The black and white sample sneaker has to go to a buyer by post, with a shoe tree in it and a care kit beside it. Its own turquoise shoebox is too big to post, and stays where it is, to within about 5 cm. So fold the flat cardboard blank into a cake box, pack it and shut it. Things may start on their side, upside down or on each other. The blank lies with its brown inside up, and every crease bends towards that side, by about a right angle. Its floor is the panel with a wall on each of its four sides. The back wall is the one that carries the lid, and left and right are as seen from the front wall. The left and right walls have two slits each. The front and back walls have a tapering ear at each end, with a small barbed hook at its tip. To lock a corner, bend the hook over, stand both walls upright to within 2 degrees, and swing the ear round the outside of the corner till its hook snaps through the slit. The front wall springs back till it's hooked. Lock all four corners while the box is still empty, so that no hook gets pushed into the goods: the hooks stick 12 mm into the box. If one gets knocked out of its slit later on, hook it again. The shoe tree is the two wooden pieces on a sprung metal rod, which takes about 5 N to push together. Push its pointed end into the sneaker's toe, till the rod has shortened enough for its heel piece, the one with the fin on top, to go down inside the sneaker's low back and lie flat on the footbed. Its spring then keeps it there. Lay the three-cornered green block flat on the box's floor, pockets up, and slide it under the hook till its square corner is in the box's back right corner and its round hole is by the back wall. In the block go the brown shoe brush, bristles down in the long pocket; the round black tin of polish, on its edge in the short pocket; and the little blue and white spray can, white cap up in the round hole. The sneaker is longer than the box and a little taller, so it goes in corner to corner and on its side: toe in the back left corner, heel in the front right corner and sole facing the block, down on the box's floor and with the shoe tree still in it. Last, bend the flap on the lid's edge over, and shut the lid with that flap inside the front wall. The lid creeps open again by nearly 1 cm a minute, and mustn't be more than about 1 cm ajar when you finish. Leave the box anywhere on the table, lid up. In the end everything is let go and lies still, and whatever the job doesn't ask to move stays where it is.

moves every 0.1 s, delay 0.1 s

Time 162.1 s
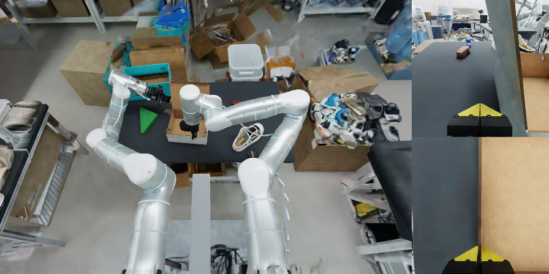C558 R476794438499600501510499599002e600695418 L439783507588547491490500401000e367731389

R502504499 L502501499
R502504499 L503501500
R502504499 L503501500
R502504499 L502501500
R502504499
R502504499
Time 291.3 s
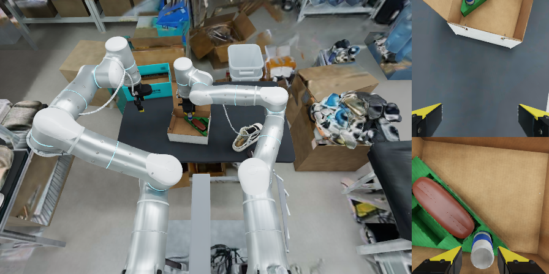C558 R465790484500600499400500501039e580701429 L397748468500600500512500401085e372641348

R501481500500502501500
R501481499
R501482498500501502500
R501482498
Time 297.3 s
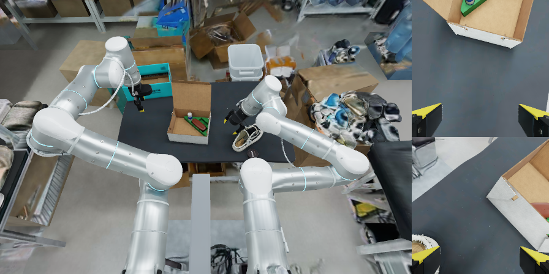C558 R530781448456590499441472576085e643709347 L397748468500600500512500401085e372641348

R513498493498504503500
R514499494499505502500
R514499494499505502500e499512477
R509499494499503502500e499512483
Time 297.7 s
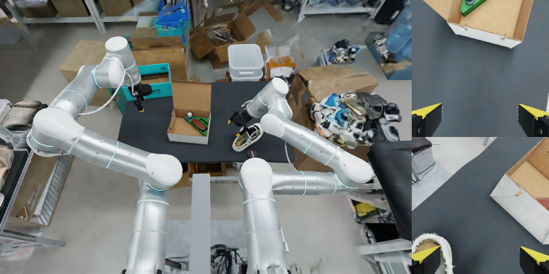C558 R536781444453588500447472580085e644711338 L397748468500600500512500401085e372641348

R509498495498503503500
R511498494498504503500
R515498495498505503500
R515498494498504502500
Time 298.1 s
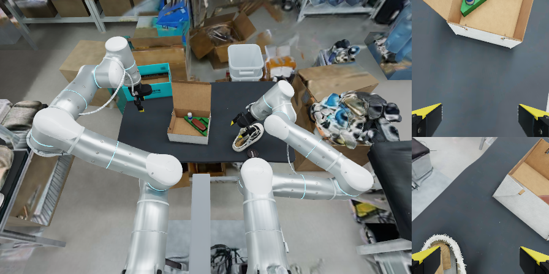C558 R540781442450586499452473584085e643714331 L397748468500600500512500401085e372641348

R515498495498504502500
R515498495498504503500e497510481
R516499495498505503500e496512480
R512498498499504502500
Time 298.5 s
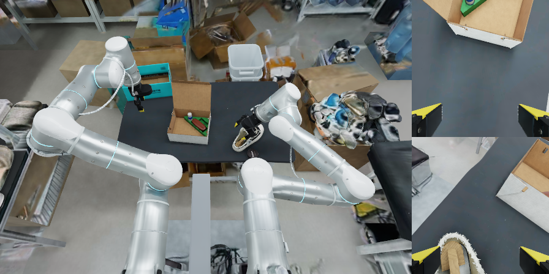C558 R545781438447585499458475587085e643715324 L397748468500600500512500401085e372641348

R512498497499504502500
R513498495498504502500
R516499495498504502500
R516499496498504503500e496508484
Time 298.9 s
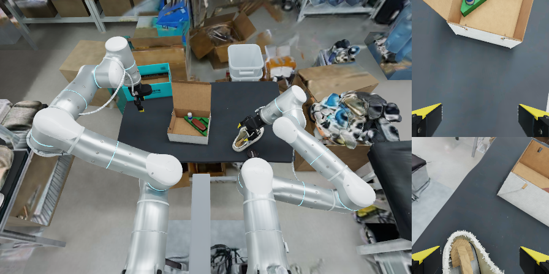C558 R549781436444583499463476590085e641717318 L397748468500600500512500401085e372641348

R516499495497505503500e495509484
R516498496498505503500
R516498496498505502500
R512499497498504502500
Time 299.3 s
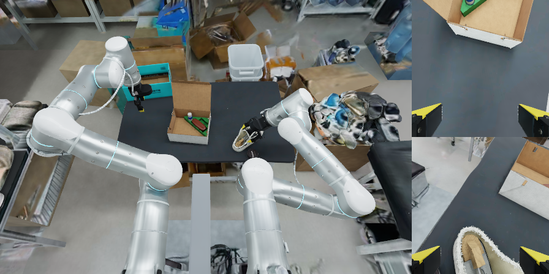C558 R555781433441581499469478592085e640719312 L397748468500600500512500401085e372641348

R512499497498504502500
R513499495498504502500
R515499495497505503500
R516499495497505503500e495508487
